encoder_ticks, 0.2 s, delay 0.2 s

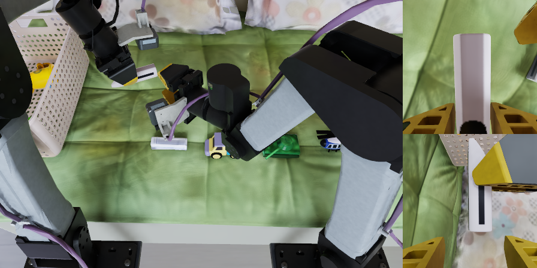R joints 39 109 37 64 -13 -89, 344 92 119, 61 78 -13, 12 7 99, 44. L joints -1 107 91 -69 19 64, 366 170 124, 6 -32 -94, -91 -40 8, 24. Camera -76 1 547, 56 2 -83, 2 -100 -1
2488,3283,2463,2778,1902,1038,44,2033,3271,3083,1258,2260,2776,24

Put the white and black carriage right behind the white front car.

2475,3127,2421,2641,2000,1195,44,2057,3179,2873,1339,2252,2947,19
